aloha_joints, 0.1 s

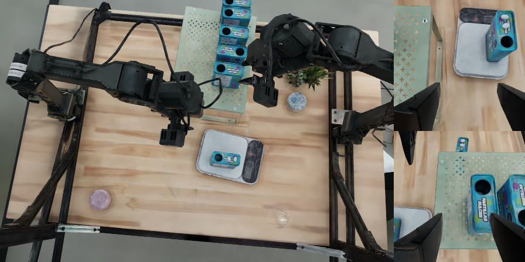R joints -12 88 97 -62 -6 -7, 71 -82 302, 5 63 -78, 100 -7 0, 43. L joints -6 98 96 -59 -1 -2, -39 45 233, -2 -50 -87, -100 6 -1, 53. Camera -238 21 1010, 21 1 -98, 8 -100 1
[-0.103, 1.706, 1.681, -1.038, -0.026, -0.032, 0.66, -0.217, 1.528, 1.694, -1.076, -0.096, -0.129, 0.53]

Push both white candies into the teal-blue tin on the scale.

[-0.054, 1.673, 1.621, -1.019, 0.003, 0.024, 0.68, -0.217, 1.528, 1.694, -1.076, -0.096, -0.129, 0.52]
